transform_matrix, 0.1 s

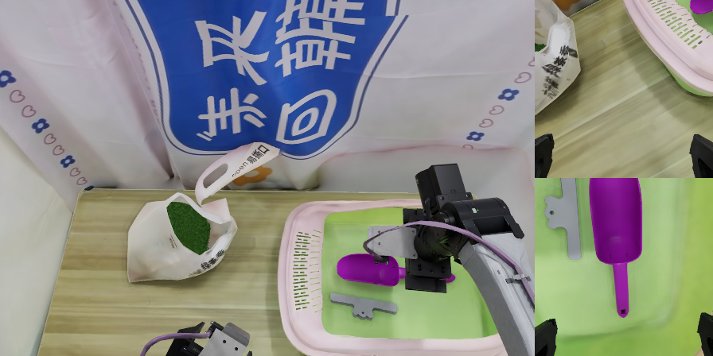R 308 -259 194, 10 1 -99, 99 -3 10, 89. L 135 76 194, 69 -22 -69, -43 -89 -14, 89. Camera 71 -5 943, 45 3 -89, 6 -100 0
right matrix: 0.030 0.994 0.103 0.308 0.999 -0.031 0.014 -0.259 0.018 0.103 -0.995 0.194; gripper: 0.089
left matrix: 0.578 -0.432 0.692 0.135 -0.395 -0.891 -0.225 0.076 0.714 -0.144 -0.686 0.194; gripper: 0.089

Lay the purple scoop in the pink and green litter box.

right matrix: 0.038 0.990 0.137 0.308 0.999 -0.038 0.000 -0.264 0.005 0.137 -0.991 0.200; gripper: 0.090
left matrix: 0.578 -0.432 0.692 0.135 -0.396 -0.890 -0.224 0.076 0.713 -0.145 -0.686 0.194
